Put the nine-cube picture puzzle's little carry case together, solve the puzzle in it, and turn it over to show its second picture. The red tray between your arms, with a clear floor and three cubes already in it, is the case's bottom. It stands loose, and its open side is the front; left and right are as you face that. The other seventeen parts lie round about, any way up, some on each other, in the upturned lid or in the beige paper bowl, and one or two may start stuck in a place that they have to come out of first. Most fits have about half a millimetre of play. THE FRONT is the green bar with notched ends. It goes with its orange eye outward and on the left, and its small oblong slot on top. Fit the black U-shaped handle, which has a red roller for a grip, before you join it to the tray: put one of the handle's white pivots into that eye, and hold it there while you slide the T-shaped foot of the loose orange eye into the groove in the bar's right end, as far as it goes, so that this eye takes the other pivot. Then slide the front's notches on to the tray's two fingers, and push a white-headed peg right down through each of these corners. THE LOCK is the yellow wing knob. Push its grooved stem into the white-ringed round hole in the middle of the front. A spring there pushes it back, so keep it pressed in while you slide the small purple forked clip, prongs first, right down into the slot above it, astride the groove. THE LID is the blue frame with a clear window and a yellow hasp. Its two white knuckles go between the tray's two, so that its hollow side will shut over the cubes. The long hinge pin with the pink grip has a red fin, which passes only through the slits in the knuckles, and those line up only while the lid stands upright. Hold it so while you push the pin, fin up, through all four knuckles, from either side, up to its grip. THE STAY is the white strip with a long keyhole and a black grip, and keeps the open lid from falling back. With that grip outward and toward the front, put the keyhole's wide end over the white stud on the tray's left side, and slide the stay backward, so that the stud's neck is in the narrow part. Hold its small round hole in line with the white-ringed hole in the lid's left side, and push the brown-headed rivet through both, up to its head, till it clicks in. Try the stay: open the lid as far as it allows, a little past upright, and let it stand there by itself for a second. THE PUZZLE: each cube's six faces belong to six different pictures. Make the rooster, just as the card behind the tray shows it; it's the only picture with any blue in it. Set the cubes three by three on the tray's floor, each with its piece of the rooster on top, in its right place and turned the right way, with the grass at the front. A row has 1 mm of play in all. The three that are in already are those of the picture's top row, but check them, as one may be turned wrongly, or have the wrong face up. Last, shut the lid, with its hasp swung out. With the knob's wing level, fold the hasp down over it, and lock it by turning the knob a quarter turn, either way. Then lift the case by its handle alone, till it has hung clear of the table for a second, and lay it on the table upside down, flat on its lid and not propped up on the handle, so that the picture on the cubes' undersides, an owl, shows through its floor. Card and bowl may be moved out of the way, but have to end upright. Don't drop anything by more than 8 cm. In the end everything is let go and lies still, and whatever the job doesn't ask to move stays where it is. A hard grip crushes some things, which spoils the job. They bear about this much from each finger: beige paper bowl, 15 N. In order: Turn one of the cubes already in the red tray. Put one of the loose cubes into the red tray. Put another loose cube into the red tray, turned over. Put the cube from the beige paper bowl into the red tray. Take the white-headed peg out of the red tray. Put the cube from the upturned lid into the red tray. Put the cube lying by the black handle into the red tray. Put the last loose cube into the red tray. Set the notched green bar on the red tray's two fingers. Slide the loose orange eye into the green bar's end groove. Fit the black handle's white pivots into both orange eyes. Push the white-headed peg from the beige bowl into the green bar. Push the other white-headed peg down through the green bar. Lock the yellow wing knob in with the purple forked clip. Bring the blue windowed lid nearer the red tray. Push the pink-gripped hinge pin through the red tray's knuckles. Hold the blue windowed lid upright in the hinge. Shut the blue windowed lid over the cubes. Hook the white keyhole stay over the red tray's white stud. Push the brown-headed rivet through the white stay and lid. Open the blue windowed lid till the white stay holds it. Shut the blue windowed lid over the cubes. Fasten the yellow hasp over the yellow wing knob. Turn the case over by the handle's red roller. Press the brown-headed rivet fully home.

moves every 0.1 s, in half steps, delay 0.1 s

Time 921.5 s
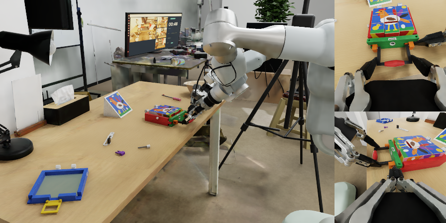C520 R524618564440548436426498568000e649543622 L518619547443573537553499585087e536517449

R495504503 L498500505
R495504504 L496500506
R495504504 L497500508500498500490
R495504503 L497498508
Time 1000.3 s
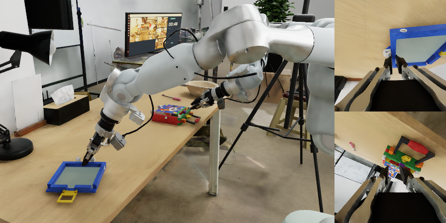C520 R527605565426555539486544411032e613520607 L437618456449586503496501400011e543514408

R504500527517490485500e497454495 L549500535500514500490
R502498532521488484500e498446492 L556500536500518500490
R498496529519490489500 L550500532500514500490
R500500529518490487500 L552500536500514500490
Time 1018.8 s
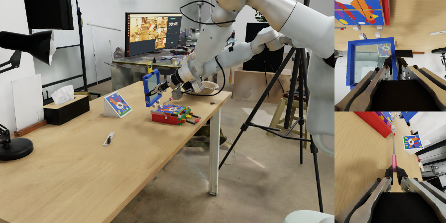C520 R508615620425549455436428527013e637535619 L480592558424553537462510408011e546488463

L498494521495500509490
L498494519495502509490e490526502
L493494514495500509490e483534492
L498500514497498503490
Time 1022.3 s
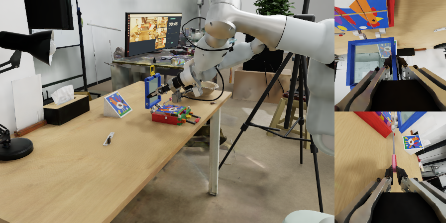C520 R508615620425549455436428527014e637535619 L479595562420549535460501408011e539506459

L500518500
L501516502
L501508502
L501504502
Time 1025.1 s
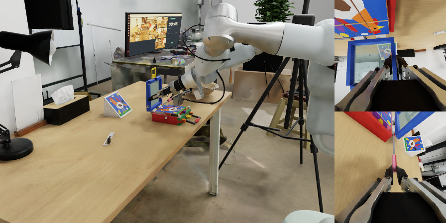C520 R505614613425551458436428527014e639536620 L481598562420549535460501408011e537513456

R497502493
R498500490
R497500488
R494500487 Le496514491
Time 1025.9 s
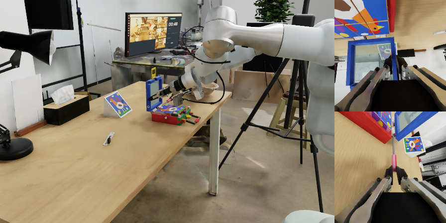C520 R504615611425551458436428527014e640537620 L481598562420549535460501408011e536515455

R499500494
hold
hold
hold
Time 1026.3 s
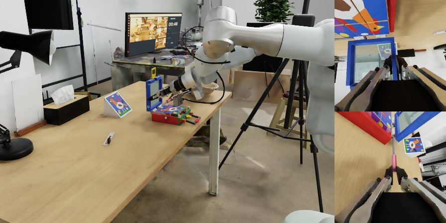C520 R504615611425551458436428527014e640538620 L481598562420549535460501408011e536515455

hold
L499498498
R500500496
R499500494
R497500493
R497500493
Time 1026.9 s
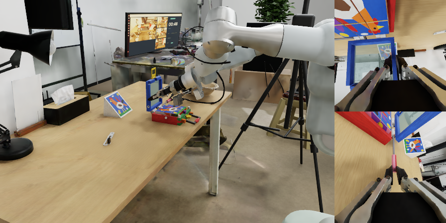C520 R504615610425551458436428527014e640538620 L481598562420549535460501408011e536515455

R496500491
R495500489
R494500487e499514498 Le497512495
R493500485e498514496 Le497512495
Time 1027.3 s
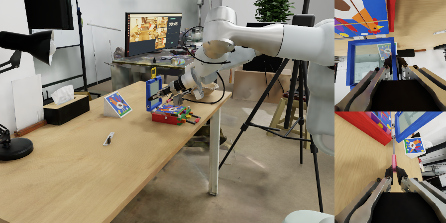C520 R504614609425551458436428527014e640538620 L480598562420549535460501408011e536516454

R494502487
R492500482
R488500475
R487500473
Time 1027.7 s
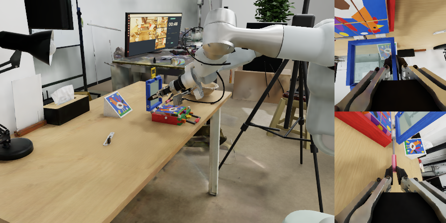C520 R502615606425551458436428527014e640540620 L480598562420549535460501408011e536517454

R489500476
R491500480
R492500482
R493500481
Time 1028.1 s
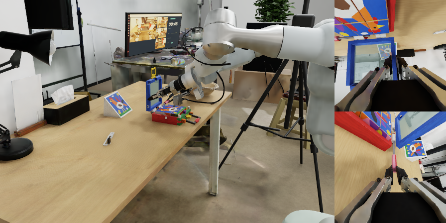C520 R501615603425551458436428527014e639540620 L481598562420549535460501408011e536517453

R493500481e497512497 Le497514495
R492500484e497512497 Le497514495
R495500489
R497500493
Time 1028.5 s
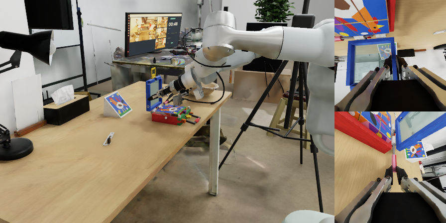C520 R500615601425551458436428527014e639541619 L481598562420549535460502408011e536518453

R497500495
R497500495
R497500495
hold
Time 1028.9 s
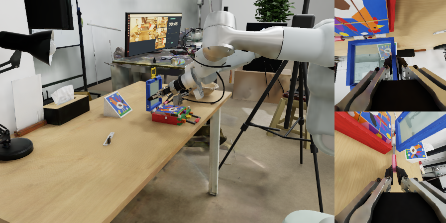C520 R500615601425551458436428527014e639541619 L481598562420549535460501408011e536518453

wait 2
R497500495
R496500491
R498500490
R498500492
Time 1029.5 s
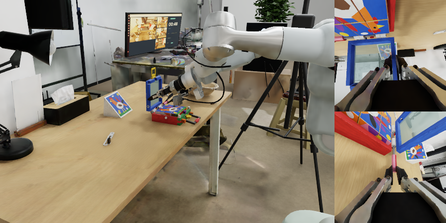C520 R499615599425551458436428527014e638541619 L481598562420549535460501408011e536518453

R497500493
R497500493
R496500491
R498500492
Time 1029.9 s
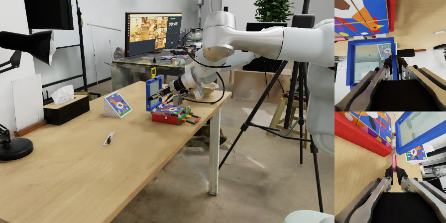C520 R499615598425551458436428527014e638541619 L481598562420549535460501408011e536518453

R498500490
R496500491
R496500491
R497500493
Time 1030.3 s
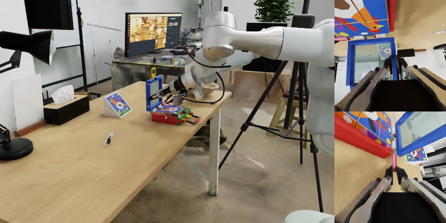C520 R498615596425551458436428527014e638541619 L481598562420549535460501408011e536518453

R497500495
R497500493
R498500492
R497500493
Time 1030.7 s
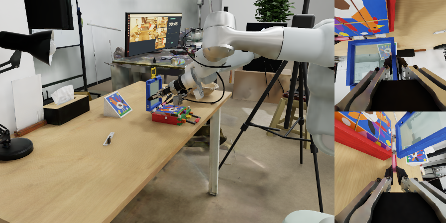C520 R497615595425551458436428527014e637542619 L481598562420549535460501408011e536518453

R497500493
R496500491
R498500496
R499500498
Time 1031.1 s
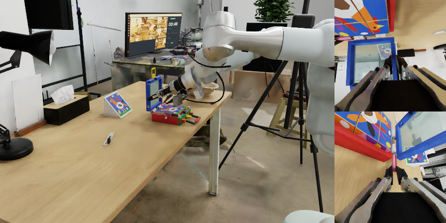C520 R497615594425551458436428527014e637542618 L481598562420549535460501408011e536518453

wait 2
R498500496
R497500493
R496500491
R498500490
R497500493
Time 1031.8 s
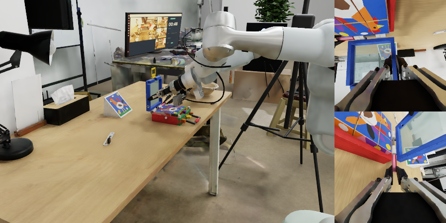C520 R496615592425551458436428527014e636542618 L481598562420549535460501408011e536518453

R496500491
R497500493
R500500496
R500500496
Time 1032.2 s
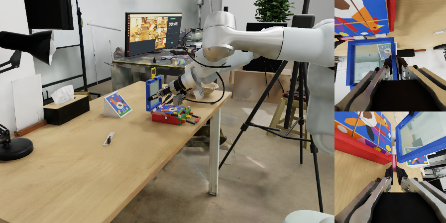C520 R496615592425551458436428527014e636542618 L481598562420549535460501408011e536518453

R500500496
R500500496
R500500496
R500500496
R500500496
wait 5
R501500497498498501514
R502500499498498501507
R501502502500500500508
R501504513
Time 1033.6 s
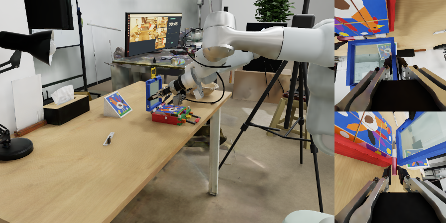C520 R496614590425550456436428527021e636542618 L480598562420549535460501408011e536518453

R501502513
R501502513
R500502513
R501502513
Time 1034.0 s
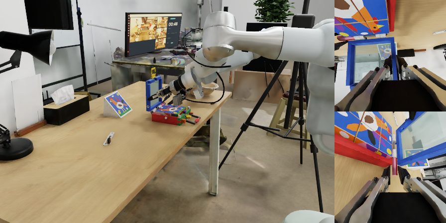C520 R496614590425550457436428527023e637541618 L480598562420549535460501408011e536518453

R523486522
R545470530499502498500
R532456516492514493500
R510450489486526489500
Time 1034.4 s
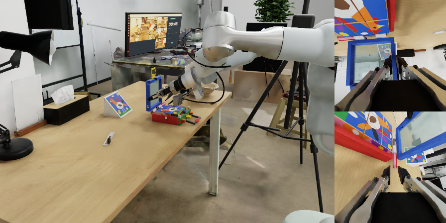C520 R502611596424552461436430532023e642539621 L480598562420549535460501408011e536518453

R499446463483526488500
R495448465483528488500
R492450468484528490500
R494450468484528490500
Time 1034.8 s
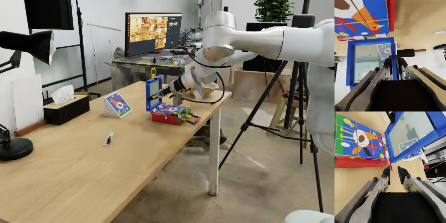C520 R501602591422556472439442554023e646536622 L480598562420549535460501408011e536518453

R493452470482530490500
R492448468483530492500e497510497
R492452468483530492500e491512495
R490452463481530493500
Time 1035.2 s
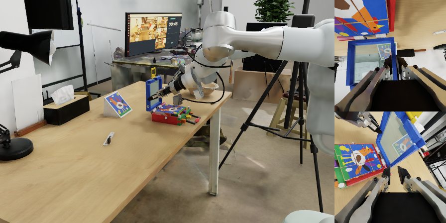C520 R500593587421559484451454574023e645536622 L481598562420549535460501408011e536518453

R490454463484530494500
R490454465485530496500
R492454464483530497500e467464495
R491454467483530497500e463432495
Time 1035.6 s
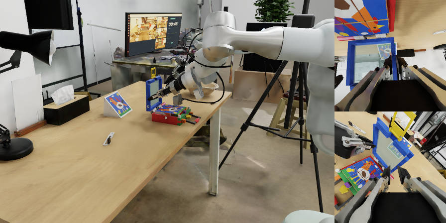C520 R498585581422562496470467590023e640536620 L481598562420549535460501408011e536518453

R490452474488532499540
R491454471487532500540
R493458466485530500532
R488450470486532502513
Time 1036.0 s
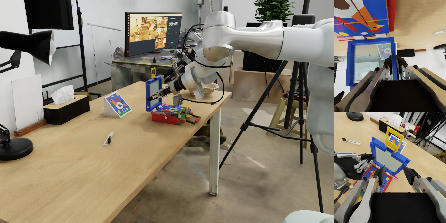C520 R497577578423563509493477597061e632528618 L481598562420549535460501408011e536518453

R489452467484532503500e452466478
R489456467484532503500e452454476
R489452476488532503500
R487456473487532506500
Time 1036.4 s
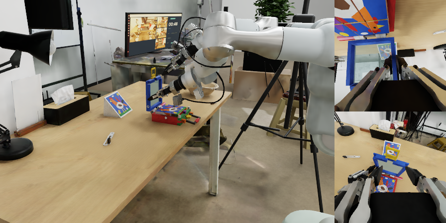C520 R495568572426564521518489598065e622523613 L481598562420549535460501408011e536518453

R488454475485534507500
R490454474485534507500e450470463
R492470482492518506500e472474478
R495488494
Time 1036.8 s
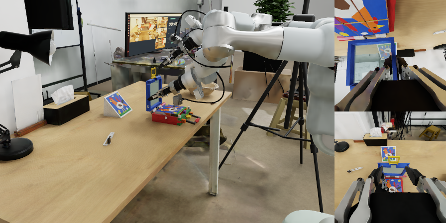C520 R493561568429563530538498593065e615521608 L481598562420549535460501408011e536518453

hold
hold
hold
R484510512
R472520520
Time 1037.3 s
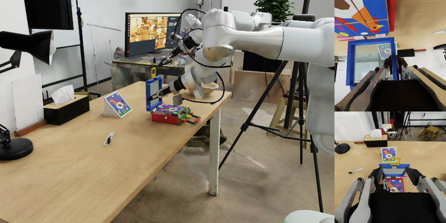C520 R492560569428563531538499592065e614520607 L481598562420549535460501408011e536518453

R475522518
R478520510
R480514509e490492492
R484516508e491490491
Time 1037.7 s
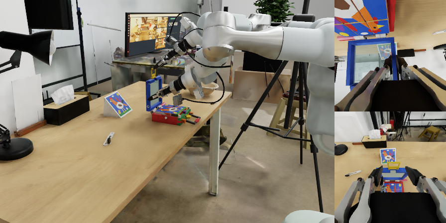C520 R487565572429563531539499592065e613521607 L481598562420549535460501408011e536518453

R485508507
R488506503
R489506501
R491510500
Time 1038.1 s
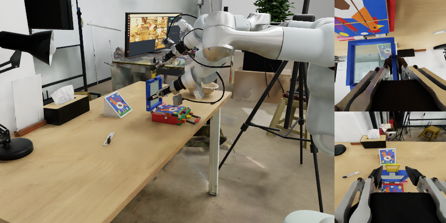C520 R485566574429563531539499592065e612520606 L481598562420549535460501408011e536518453

R488512499
R491510500
R495506498501500497468
R498504496501500497468
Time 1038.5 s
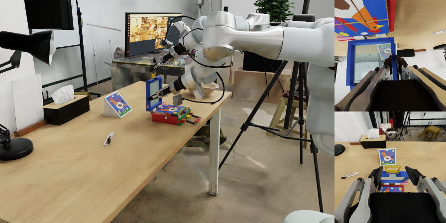C520 R483567575429563531539498592056e611520605 L481598562420549535460501408011e536518453

R499500494500500500478
R500500500500500500493
R500500500500500500493
R500500500500500500493
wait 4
L500500500499498498514
L500500500499498498513
